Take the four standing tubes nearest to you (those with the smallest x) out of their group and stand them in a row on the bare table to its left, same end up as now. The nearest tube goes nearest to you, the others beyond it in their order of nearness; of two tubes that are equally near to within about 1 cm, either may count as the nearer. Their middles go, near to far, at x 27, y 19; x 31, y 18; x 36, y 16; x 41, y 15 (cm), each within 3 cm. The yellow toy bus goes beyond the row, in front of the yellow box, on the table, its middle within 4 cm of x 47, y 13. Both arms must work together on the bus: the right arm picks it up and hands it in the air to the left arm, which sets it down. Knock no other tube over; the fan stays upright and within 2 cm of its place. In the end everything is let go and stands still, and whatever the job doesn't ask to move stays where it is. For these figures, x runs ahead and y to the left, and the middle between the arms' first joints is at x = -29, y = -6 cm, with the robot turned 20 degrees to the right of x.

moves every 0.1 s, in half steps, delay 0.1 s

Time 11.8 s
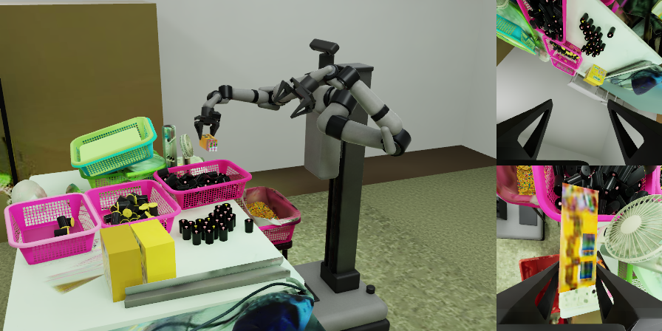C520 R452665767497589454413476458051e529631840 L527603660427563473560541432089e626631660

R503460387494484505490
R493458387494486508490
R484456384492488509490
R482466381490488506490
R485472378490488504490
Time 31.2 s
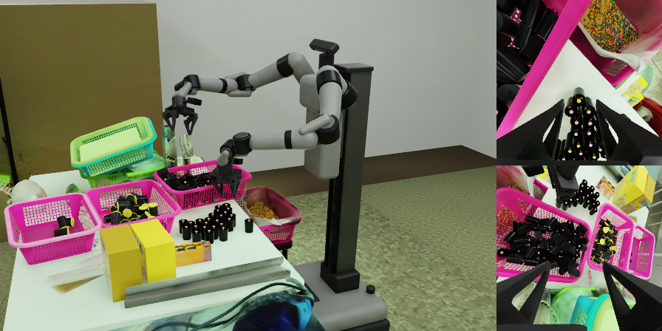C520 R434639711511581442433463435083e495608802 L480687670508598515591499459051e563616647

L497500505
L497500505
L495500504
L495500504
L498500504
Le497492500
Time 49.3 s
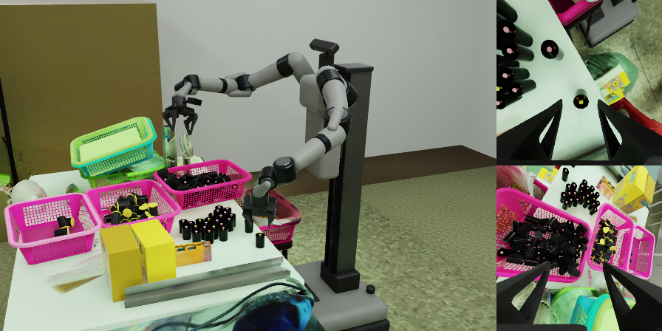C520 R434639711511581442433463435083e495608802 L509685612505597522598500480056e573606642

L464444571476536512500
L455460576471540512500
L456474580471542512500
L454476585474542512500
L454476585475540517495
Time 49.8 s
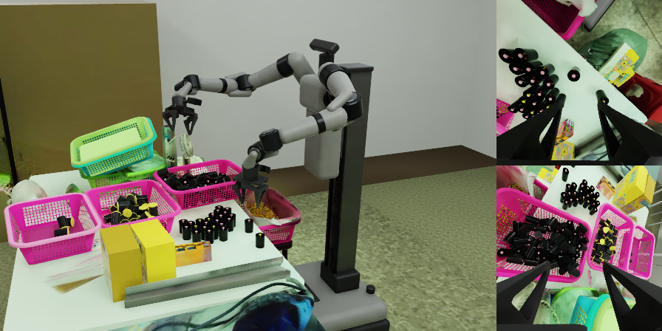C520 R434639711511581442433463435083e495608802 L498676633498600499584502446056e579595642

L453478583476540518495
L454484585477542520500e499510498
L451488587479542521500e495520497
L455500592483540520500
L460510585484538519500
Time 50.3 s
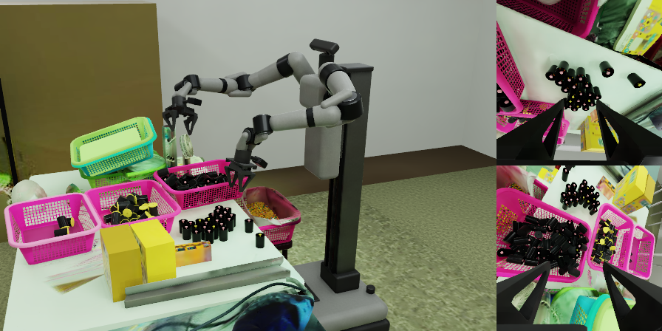C520 R434639711511581442433463435083e495608802 L486672653476596483559500419052e579596642

L476536555491524511500
L489558528498508504500
L501562507
L504554502
L501536502
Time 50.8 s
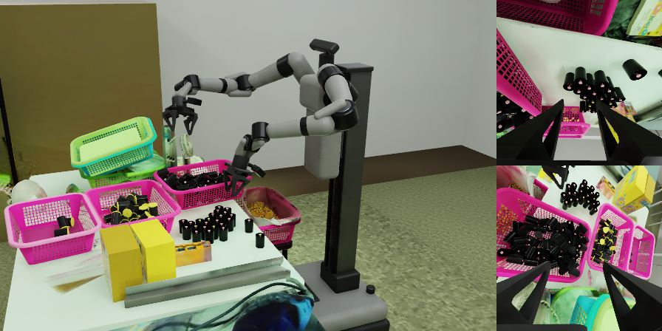C520 R434639711511581442433463435083e495608802 L482683660470594482550500413052e576603642

L500530500
L500524500
L501522502
L501512502
L500506500
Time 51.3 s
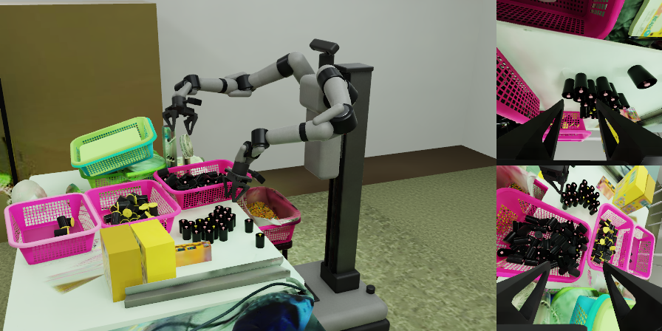C520 R434639711511581442433463435083e495608802 L482687660470594482550500413052e575606643

L502504499
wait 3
L504520499
L507536499502500499500
L510544502
L507540505
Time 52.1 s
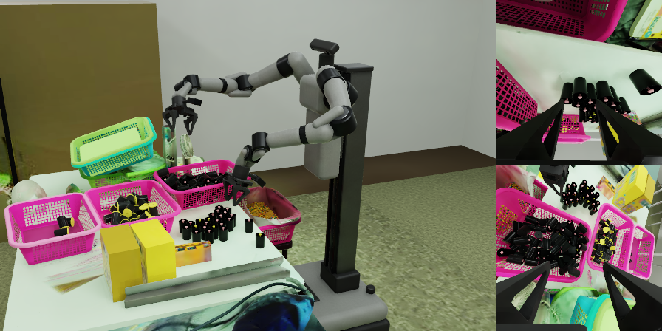C520 R434639711511581442433463435083e495608802 L483692660470594483550500414052e575608643

L500528503
L500524503
L501520502
L500520503
L494514500
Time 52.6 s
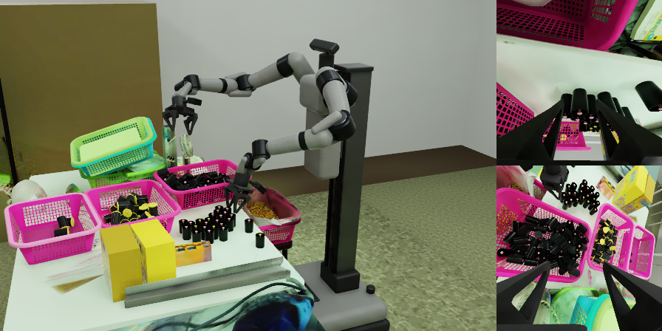C520 R434639711511581442433463435083e495608802 L483698660470594483550500413052e574612643

L490510495
L485504492
L482500492
L483498493
L485498495
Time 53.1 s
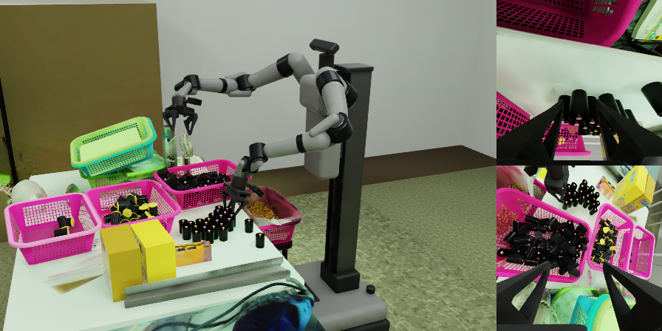C520 R434639711511581442433463435083e495608802 L481700659470594483551500414052e572614644

L489496496
L493494498
L497494500500502500495
L496496498500502500495
L496496498500502500492
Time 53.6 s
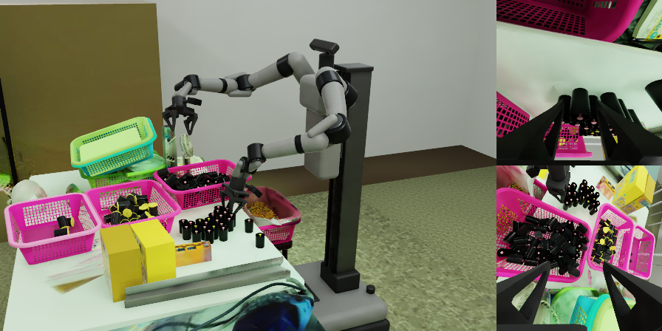C520 R434639711511581442433463435083e495608802 L480700658471594483550500414047e571615644

L496494498498500501492
L497496500498500501492
L499498498500500500492
L500498500500500500492
L500498500500500500492
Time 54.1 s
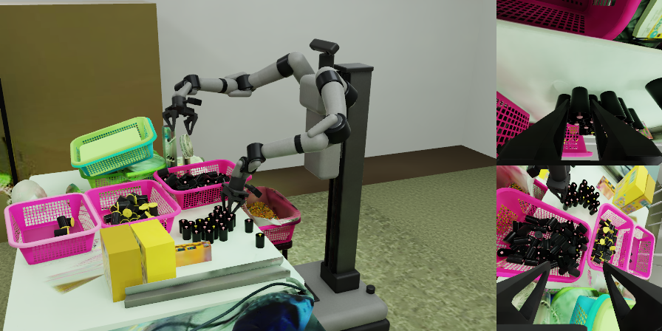C520 R434639711511581442433463435083e495608802 L479700658470594483550500414031e570615645

L500500500500500500492
L500500500500500500492
L500500500500500500495
L500500500500500500495
L500500500500500500506
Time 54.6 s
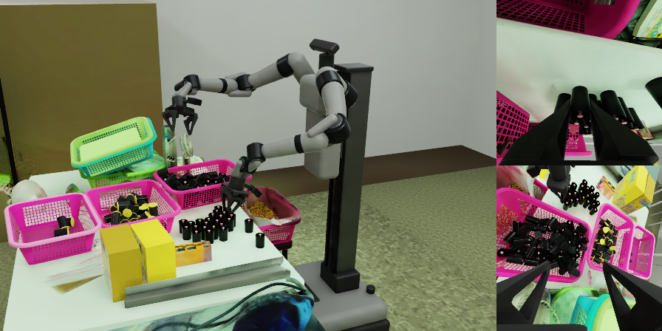C520 R434639711511581442433463435083e495608802 L479700658470594483550500414029e571614644

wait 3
L504488502
L508474503
L508460503
L510456496
L509446495
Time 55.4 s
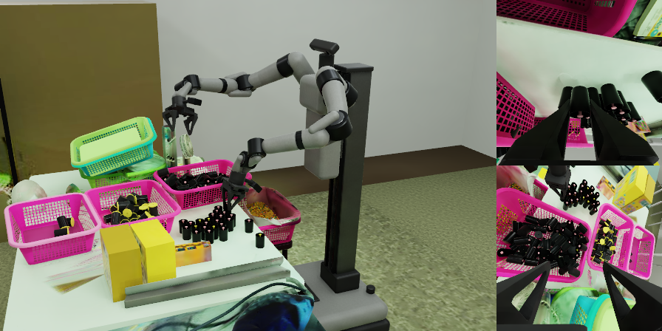C520 R434639711511581442433463435083e495608802 L479693659469594484550501413029e572610644

L506438498
L509424479497502500500
L513418460
L523442417497502500500
L531472392497504500500
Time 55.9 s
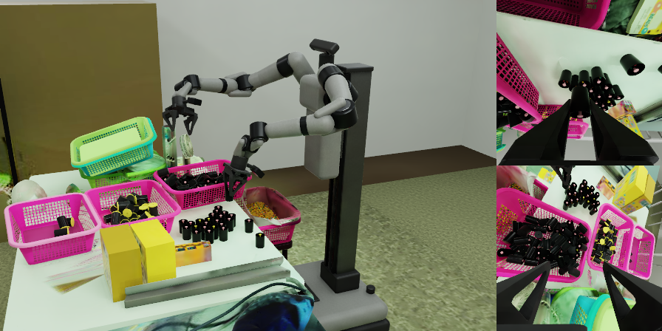C520 R434639711511581442433463435083e495608802 L481675653468594484548501412029e577601642

L542500377
L547504377497500497500
L544500385500502500500
L547502383500504497500e520508493
L552506383e515514493
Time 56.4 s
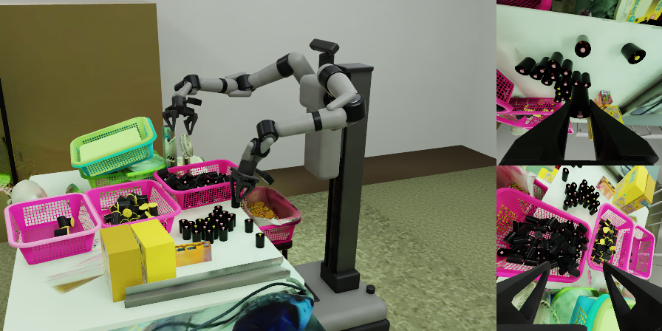C520 R434639711511581442433463435083e495608802 L489673624467593484544500410029e582597641

L555514389502502496500
L546530413
L531536428500502497500
L511544472
L501552502
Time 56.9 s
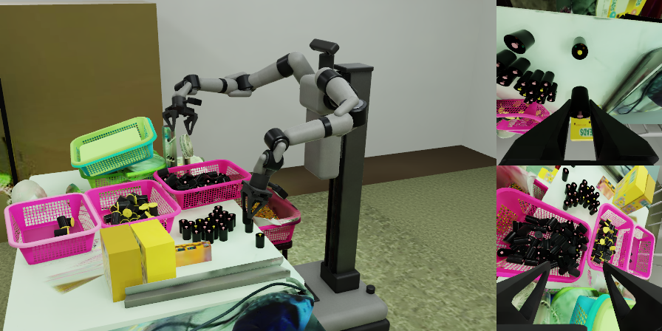C520 R434639711511581442433463435083e495608802 L498677602468593483543498410029e583601640

L499546511
L501538502
L502528499
L501524502
L501516504
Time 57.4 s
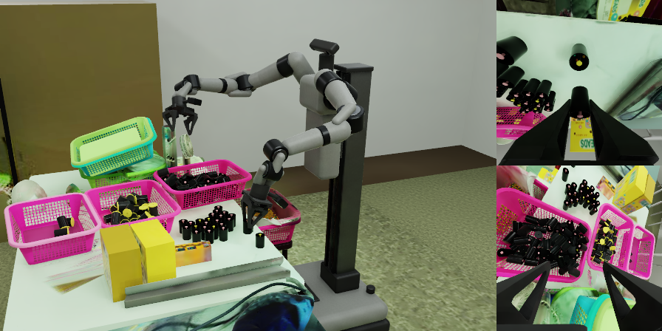C520 R434639711511581442433463435083e495608802 L498685604469594484542499409029e581605640

L501508502
L502506499
L500506500
L501506502
L501506502
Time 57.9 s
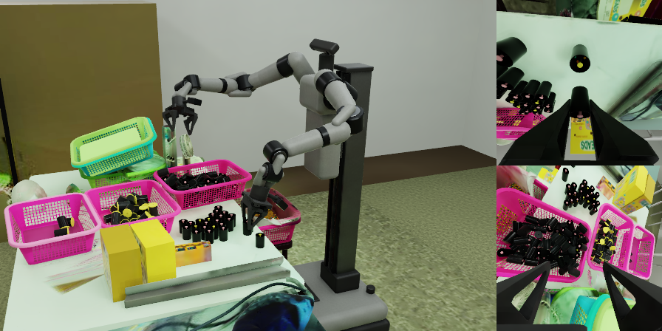C520 R434639711511581442433463435083e495608802 L498685604468594485542499409029e581606640

L503504500
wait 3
L499520498
L496536495502500499500
L497544500
L495538507
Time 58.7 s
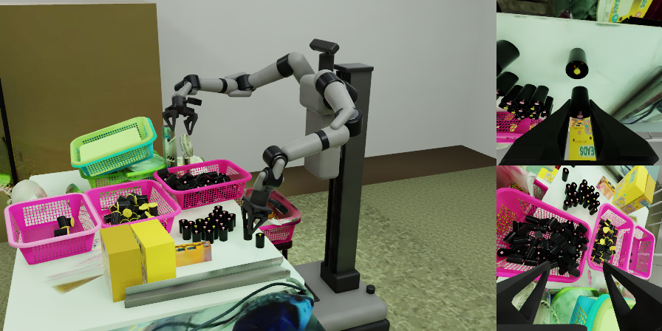C520 R434639711511581442433463435083e495608802 L498692603470594485542499409029e580609641

L494526502
L494522500
L496518498
L496514501
L496512501
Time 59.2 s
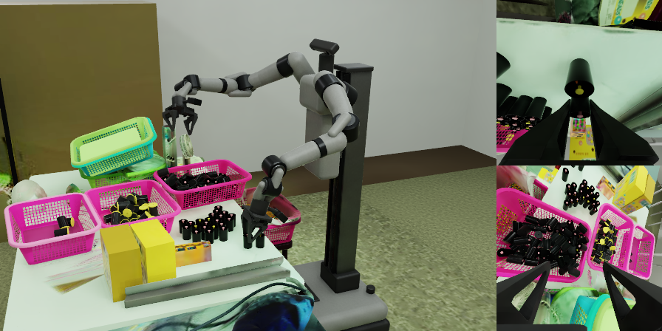C520 R434639711511581442433463435083e495608802 L498698604470594486542500409029e578613641

L494510500
L496506498500500500529
L496500498500500500529
L496496501501500502520
L496496501
